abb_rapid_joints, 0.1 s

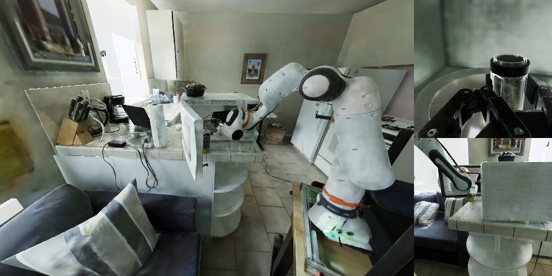R joints 1 22 -14 -113 -139 134 -25, 739 -253 459, 76 -65 -4, -65 -76 1, 43. Camera 269 670 775, 46 -79 -41, -86 -51 1
MoveAbsJ [0.7,21.8,-14.0,-112.6,-139.4,134.1,-25.1], vmax, fine, tool0;
g_MoveTo 43.3;

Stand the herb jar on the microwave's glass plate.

MoveAbsJ [0.6,24.5,-13.7,-111.3,-140.2,134.1,-23.1], vmax, fine, tool0;
g_MoveTo 3.3;
